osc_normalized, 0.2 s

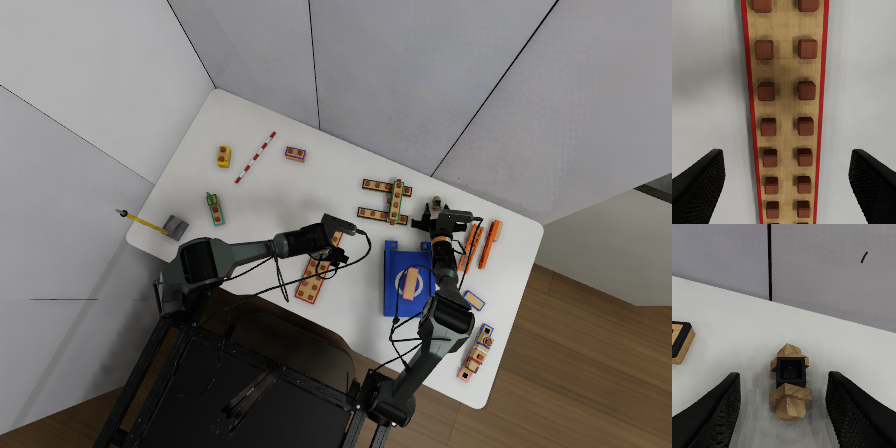R 564 -251 28, 83 29 -48, 34 -94 1, 52. L 280 11 85, 1 0 -100, 2 -100 0, 77. Camera 153 -96 1151, 20 10 -97, 42 -91 0

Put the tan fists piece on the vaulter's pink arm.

[0.019, 0.008, -0.014, 0.000, 0.000, 0.000, -0.05, 0.000, 0.000, 0.000, 0.000, 0.000, 0.000, -0.56]
